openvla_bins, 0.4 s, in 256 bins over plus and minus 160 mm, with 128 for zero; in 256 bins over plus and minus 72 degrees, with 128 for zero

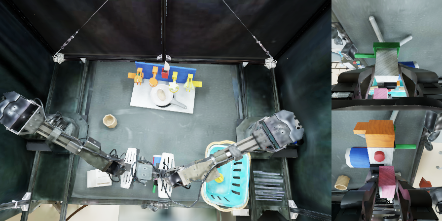R -39 253 825, -45 24 86, -10 94 -31, 23. L -78 253 875, 55 33 77, 13 -94 31, 40. Camera 1043, 1 -30 -95

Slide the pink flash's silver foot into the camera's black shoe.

129 122 130 128 128 128 0 127 128 129 128 128 128 0
